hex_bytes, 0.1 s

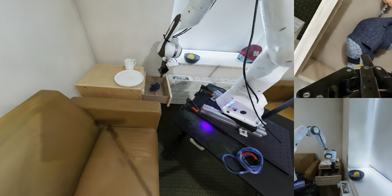R 177 495 804, -13 99 -4, -87 -13 -47, 0. Camera 674, 4 72 70, 100 -6 0

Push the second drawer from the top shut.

8BF7F17F480181272FFF9
